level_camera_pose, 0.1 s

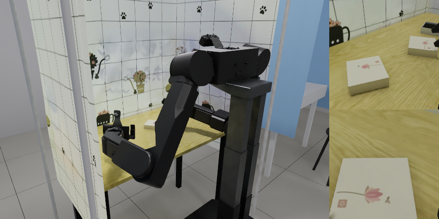R -32 547 1321, -84 49 23, 26 0 96, 99. L -207 472 1025, 3 17 98, 100 0 -4, 99. Camera 598, 0 34 94, 100 0 0
R492637580416549523526500596099 L448618506503517598600500496099

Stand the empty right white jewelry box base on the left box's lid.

R501636584417549528531500595100 L448618506503517598600501496099
